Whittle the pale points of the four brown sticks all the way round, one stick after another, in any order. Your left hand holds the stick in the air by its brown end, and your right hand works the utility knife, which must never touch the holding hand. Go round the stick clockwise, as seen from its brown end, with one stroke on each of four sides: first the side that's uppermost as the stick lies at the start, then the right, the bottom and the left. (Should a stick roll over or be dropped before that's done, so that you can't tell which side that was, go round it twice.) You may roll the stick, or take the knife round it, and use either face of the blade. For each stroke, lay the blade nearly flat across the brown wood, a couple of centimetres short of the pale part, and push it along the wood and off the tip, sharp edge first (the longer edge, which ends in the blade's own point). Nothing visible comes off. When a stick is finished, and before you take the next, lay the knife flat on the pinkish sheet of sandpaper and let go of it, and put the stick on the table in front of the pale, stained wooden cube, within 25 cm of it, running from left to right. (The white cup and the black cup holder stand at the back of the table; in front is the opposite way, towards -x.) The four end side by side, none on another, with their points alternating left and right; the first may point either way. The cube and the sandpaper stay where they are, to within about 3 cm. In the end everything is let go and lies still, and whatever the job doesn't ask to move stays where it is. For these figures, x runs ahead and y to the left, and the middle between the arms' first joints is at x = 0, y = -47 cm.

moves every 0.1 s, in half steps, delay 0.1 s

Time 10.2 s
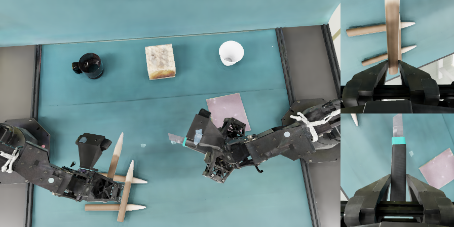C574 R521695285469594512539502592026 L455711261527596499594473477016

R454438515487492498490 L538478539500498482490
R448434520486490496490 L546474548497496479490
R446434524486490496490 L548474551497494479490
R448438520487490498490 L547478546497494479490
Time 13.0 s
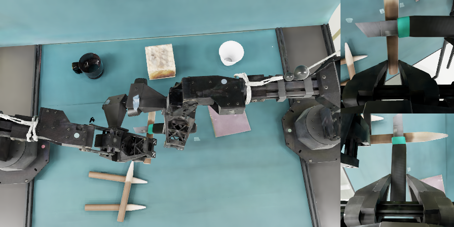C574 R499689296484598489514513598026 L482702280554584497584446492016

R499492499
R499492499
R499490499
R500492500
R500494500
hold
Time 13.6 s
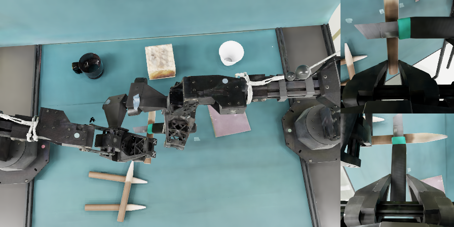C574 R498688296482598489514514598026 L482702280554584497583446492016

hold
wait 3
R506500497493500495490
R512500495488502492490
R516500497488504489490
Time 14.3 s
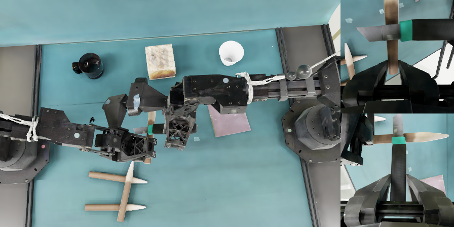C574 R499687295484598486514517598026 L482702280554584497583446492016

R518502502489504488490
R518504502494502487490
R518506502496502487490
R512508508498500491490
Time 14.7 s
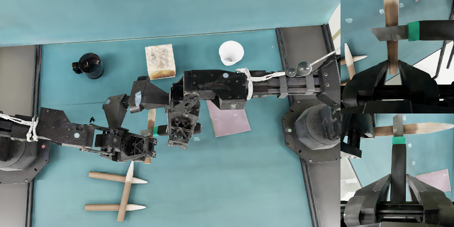C574 R502687295490598482516520597026 L482702280554584497583446492016

R508508512497500494490
R507508526497502494490
R508508536497504494490
R509506549495506494490
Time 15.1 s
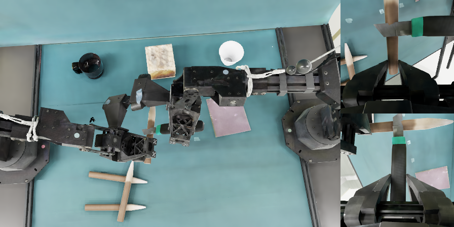C574 R504687297492598481516520596026 L482702280554584497583446492016

R511506557493506493490
R515506562490506492490
R517506563492508494490
R520506560493508493490
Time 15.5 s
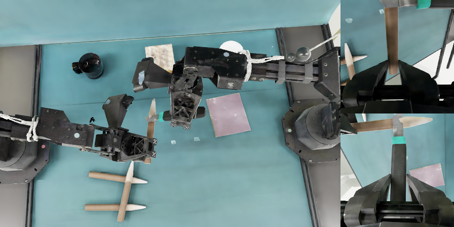C574 R506686309493597477521524595026 L482702280554584497583446492016

R522506558495506491490
R522508558498504491490
R521508559500504494490
R517510558
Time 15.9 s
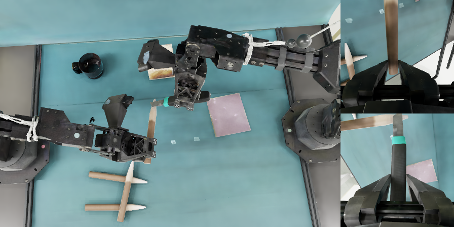C574 R509686319495597476523524594026 L482702280554584497583445492016

R514508557
R509504543501502507490 L500498500498500486490
R503498530502502517490 L501498501497500473490
R497494503504502526490 L500496500496500460490
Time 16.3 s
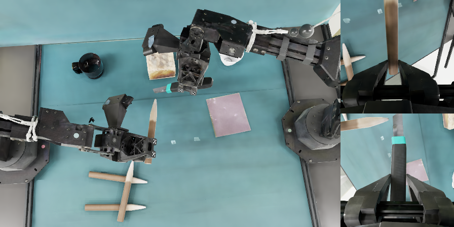C574 R510685326488597478522524595026 L483701280563578496577437493016

R498492486503502527490 L497498503498500456490
R498500462504500529490 L497498503498502453490
R499506445504498529490 L497498500498502453490
R500514428504498529490 L497500503497500455490
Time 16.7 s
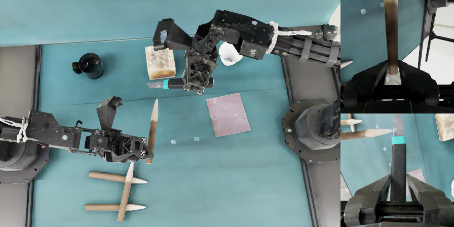C574 R509682322471594482518524595026 L483701280580560495559420495016

R501520421504498529490 L496498501497500455490
R503528419506500527490 L496500501498502453490
R506532420507500526490 L494506500498502456490
R504542424508500527490 L494508503498500456490
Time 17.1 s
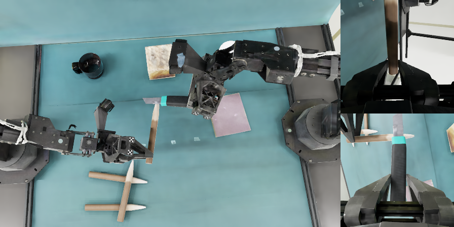C574 R509683306451586487512522597026 L484700280595530493530405497016

R505548431508500527490 L494506503497500457490
R504540456506502516490 L493508504500500473490
R499544466505502514490 L493508504501500477490
R496550474506502516490 L491510502501500480490
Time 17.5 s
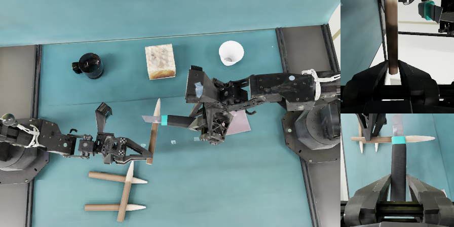C574 R509686298440579490510520597026 L484699279599512492512401499016

R494548476506500513490 L491510502500498482490
R494546478505498509490 L493508504502498490490
R495546488 L491510502
R493544493503502500490 L490510501
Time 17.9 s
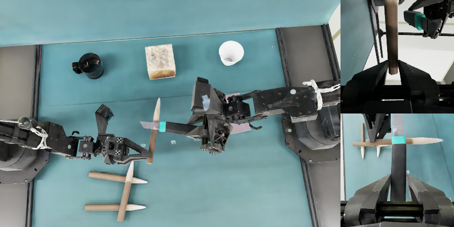C574 R507690294431572492508519598026 L484699280600503493503400500016

R495546494 L491512502
R496548493 L491512502
R499550496503498494490 L493510501
R499550496 L496504501
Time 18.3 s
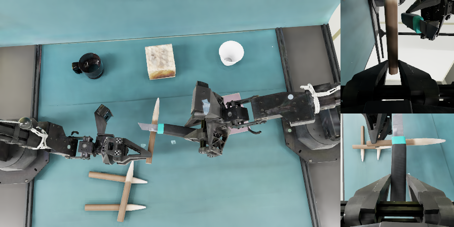C574 R506692294430571493508518598026 L484700280600504493504400499016

R500548497
R502540496502500493490
R503538497502502493490
R504534499502500493490
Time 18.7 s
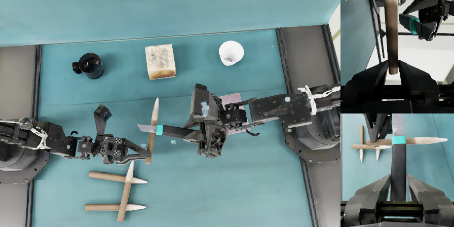C574 R506694293430571493508518598026 L483700280600504493504400499016

R504534499502500493490
R503534500500500492490
R504534499500500492490
R504524499
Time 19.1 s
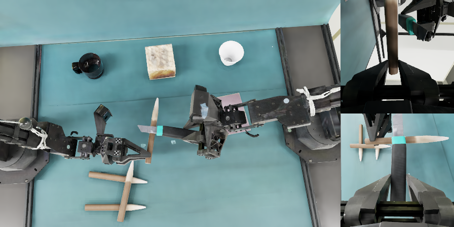C574 R506696293431572494509517598026 L483700280600504493504400499016

R503514500
R501508499
R500504500
hold
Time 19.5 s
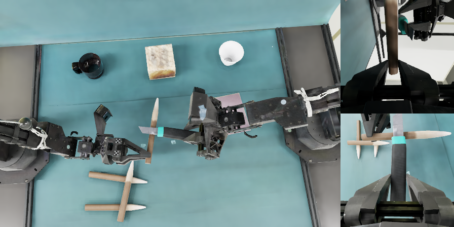C574 R506698293432573494509517598026 L483700280600504493504400499016

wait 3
R507504496500502497490
R514510495499506493490
R520516495499502487490
R521518500501498486490
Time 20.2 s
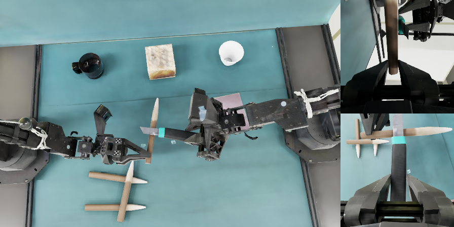C574 R508699292435575494511517598026 L483700280600505493504400499016

R515512508499498490490
R509506513499500493490
R504504529
R501502540497504497490
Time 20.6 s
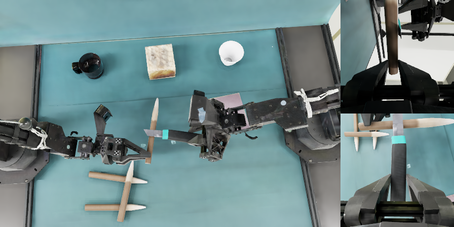C574 R509701294438578493509517598026 L483701280600505493505400499016

R499500552493504498490
R500500559490504498490
R507500564489504497490
R514504566488502495490
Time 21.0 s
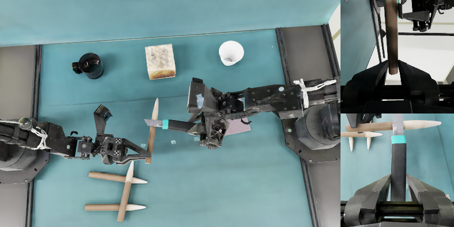C574 R510701302439579490509520598026 L483701280600505493505400499016

R519504563489502494490
R522504563488504492490
R522504558490506492490
R524506556493506493490
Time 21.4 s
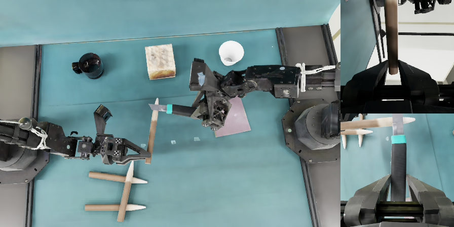C574 R513702313442580486510524596026 L483701280600505493505400499016

R520504555496506496490
R517500552499506499490
R512508540498504489490 L500500500501500513490
R506514527497500481490 L500502500503500527490
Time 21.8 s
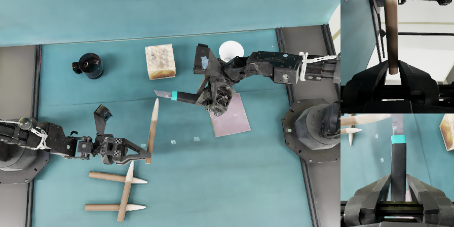C574 R517704322445582487514524596026 L483701280600507493507400498016

R498516507499498474490 L500502500502500538490
R495516491501496472490 L504500499503500543490
R492510470506492471490 L503500500503500545490
R488502451507488469490 L504500499503500545490
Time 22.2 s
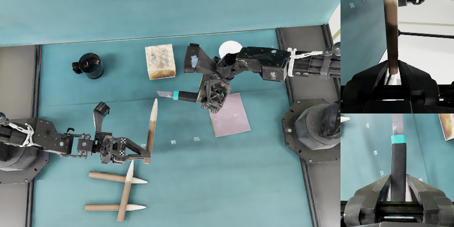C574 R517708321460591487517522596026 L482701280595532494532405496016

R489490440512488468490 L503500500503500545490
R489482437513488470490 L504498502503500545490
R488472436513486470490 L504498502503500545490
R489466434514486468490 L504496502503498545490
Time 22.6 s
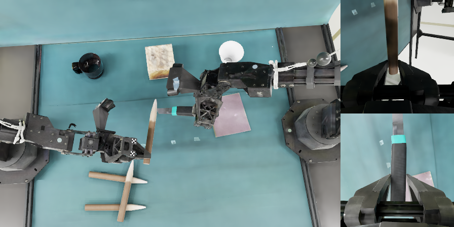C574 R515707310480598490513512598026 L482702280582557495557418493016

R490460439514486468490 L503496500502498547490
R490454441514486468490 L504498502503498545490
R493464466508490479490 L506500500501500531490
R493460477508492482490 L506500500501500526490
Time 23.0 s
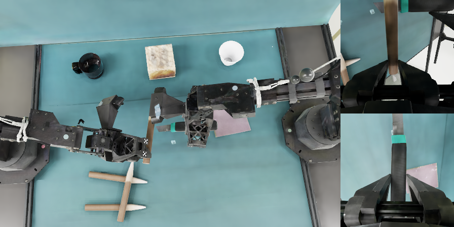C574 R513701298500600497505503600026 L481701280564577496577436492016

R491456484507494483490 L507500502502498523490
R492456485507494483490 L506500500500498521490
R494460484506494489490 L506500503501498513490
R495464491506496495490 L507500502500498506490
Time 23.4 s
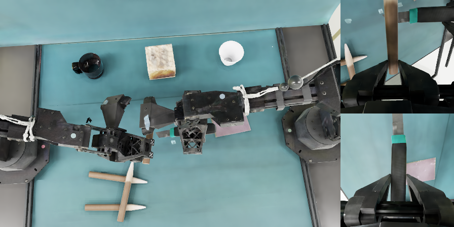C574 R512697296509600500502499600026 L481702280556583497583444491016

R495466494506498497490 L507498502
R496470498504498499490 L507498502
R494470497 L508498500
R496472498501498499490 L506498500
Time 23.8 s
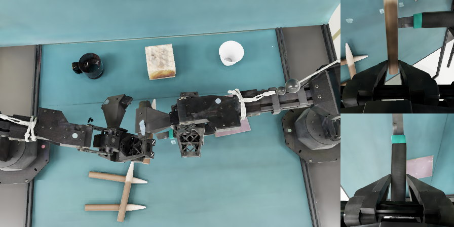C574 R511693295511599503500497600026 L481702280555583497583445491016

R494470500
R496474501
R499478501
R500484503
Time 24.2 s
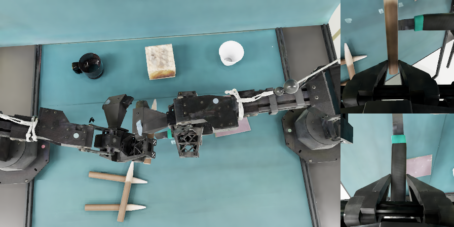C574 R510691295512599503500497600026 L482701280555583497583445491016

R500486500
R501486501
R501486501
R501488501
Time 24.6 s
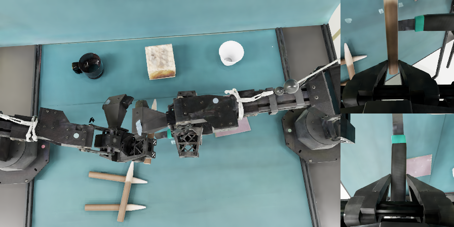C574 R510691295512599504500496600026 L482701280555584497583445491016

R501490501
R500492500
R500492500
R500494500
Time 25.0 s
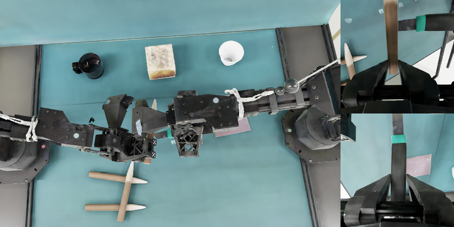C574 R510690295512599504500496600026 L482701280555584497583445491016

R500496500
R500496500
R500496500
hold
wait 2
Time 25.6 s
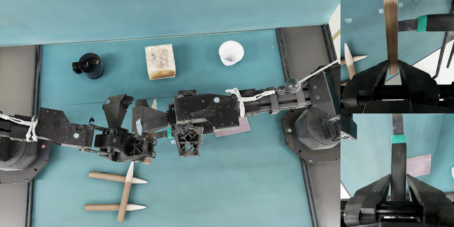C574 R510690295512599504500496600026 L482701280555584497583445491016

hold
R492500500507500505490
R484500501514500509490
R479500497511502512490
R476502497508502515490
R483502508505502509490
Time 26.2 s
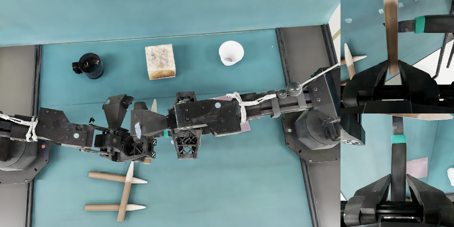C574 R507689294506599509500491600026 L482701280555584497583445492016

R491502514504502504490
R496502525
R498502537503502500490
R502500552506500497490
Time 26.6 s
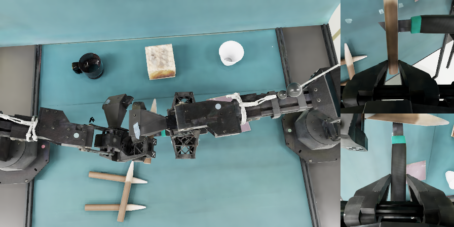C574 R506689296504599510499490599026 L482701280555584497583445492016

R504500564509500495490
R505500568509500495490
R505500568509500495490
R501502569509500498490
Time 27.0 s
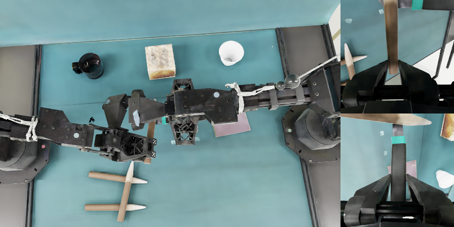C574 R506689306506599515496485599026 L482701280555584497583445492016

R499502571507500499490
R501502569
R502504571
R505504568
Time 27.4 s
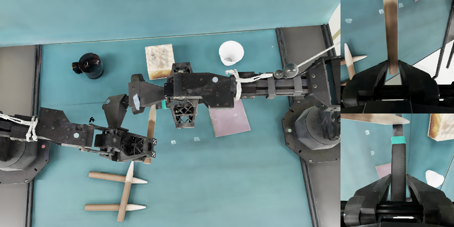C574 R506688317506598517495483598026 L482701280555584497583445492016

R508504566
R519524548500504508490 L501502501498500486490
R530544530500506518490 L501500499497500473490
R534564502501504526490 L500498500498500462490
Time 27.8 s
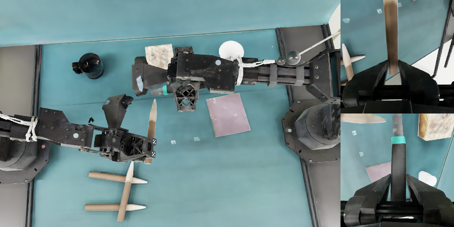C574 R508690326500598518497482598026 L483702280561579496579439493016

R532574482500504530490 L499496501497500457490
R526574460498502531490 L499496501497500455490
R520572444500502533490 L497498503497502455490
R512552457500500518490 L496500501499502469490
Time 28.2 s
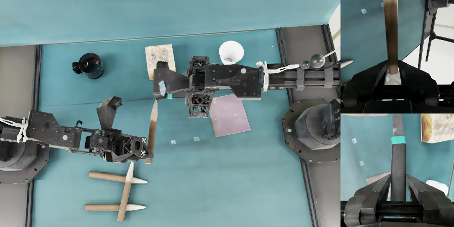C574 R512700321480596518504482598026 L483701280580560495560420495016

R505546452500500518490 L497500500499502469490
R503548446500502524490 L496500501499502463490
R498552432499500528490 L497500503498500456490
R494548422500498530490 L497504503498500456490
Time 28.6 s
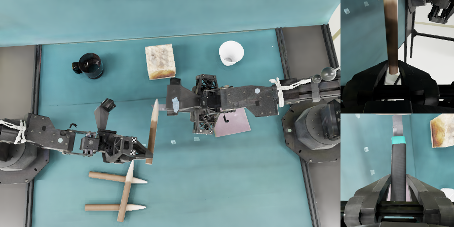C574 R512706311464592518507483598026 L484700280591540493540408497016

R495542429500498527490 L494506503498500456490
R496536439500496524490 L494508503499500457490
R499530463501496513490 L494508503501500472490
R506522471502496509490 L494506503500500476490
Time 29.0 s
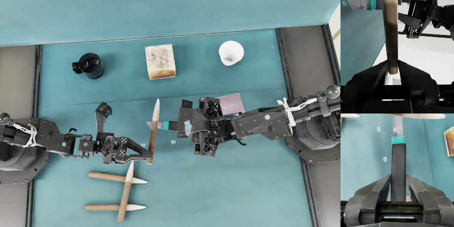C574 R510709299449584517509486599026 L484699280599515493515401499016

R510516472501496507490 L491508502500500476490
R511514479501496504490 L491508502501500483490
R513508488500494497490 L491508502502500493490
R517504495500496494490 L493508504
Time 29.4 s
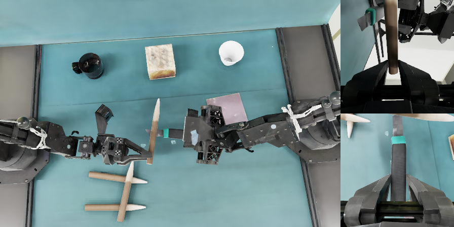C574 R510708295444582515507486599026 L484699279600504492504400500016

R517502498499498493490 L493510504
R517504498499498493490 L493510504
R513504499499498493490 L496508504
R511502501499500493490 L497504503
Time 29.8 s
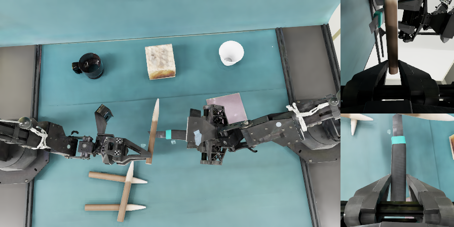C574 R512706295446583514505487599026 L483700280600505492505400500016

R510500502499500493490
R506498500
hold
R500508503
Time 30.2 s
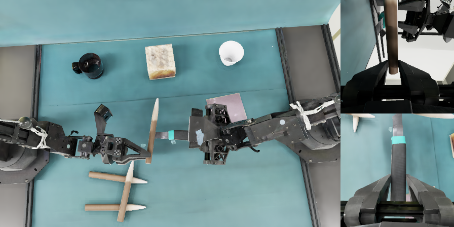C574 R514705294447584513504488599026 L483700280600505493505400499016

R499508501
R499510501
R499510501
R500510503
R500508503
R500504503
